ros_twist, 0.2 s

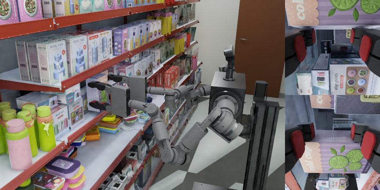R 873 -8 151, 100 3 -1, -1 1 -100, 106. L 890 157 155, 96 -28 -1, 1 5 -100, 106. Base. Camera 62 1697 774, 29 -89 -34, -95 -31 0

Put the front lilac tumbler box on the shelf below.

right_twist: {linear: {x: -0.003, y: 0.013, z: 0.029}, angular: {x: 0.00, y: -0.05, z: 0.07}}
right_gripper: {position: 0.106}
left_twist: {linear: {x: -0.002, y: -0.012, z: 0.032}, angular: {x: -0.05, y: -0.03, z: -0.09}}
left_gripper: {position: 0.106}
cmd_vel: {linear: {x: 0.000, y: 0.000}, angular: {z: 0.00}}
